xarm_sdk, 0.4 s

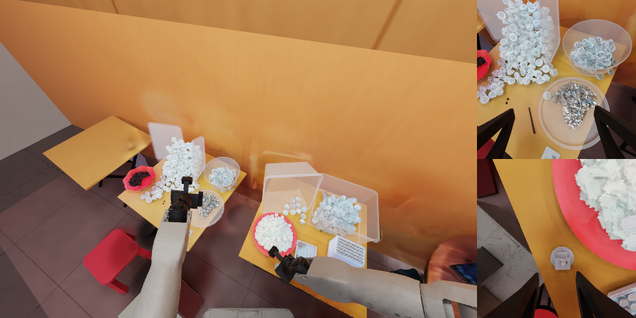R 322 -143 45, 18 18 -97, 70 -71 0, 41. L 591 287 269, 77 7 -63, -1 -99 -13, 89. Base. Camera 158 59 1015, 66 0 -76, 0 -100 0
right.set_servo_cartesian([321.7, -142.6, 45.4, -180.0, -14.7, 44.6])
right.set_gripper_position(388)
left.set_servo_cartesian([590.6, 287.0, 269.2, -168.4, -49.9, -9.6])
left.set_gripper_position(842)
base.move(0.0, 0.0, 0.0)

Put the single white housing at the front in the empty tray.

right.set_servo_cartesian([323.6, -142.3, 45.8, -179.8, -14.8, 44.6])
right.set_gripper_position(399)
left.set_servo_cartesian([590.8, 287.0, 269.4, -168.4, -49.9, -9.6])
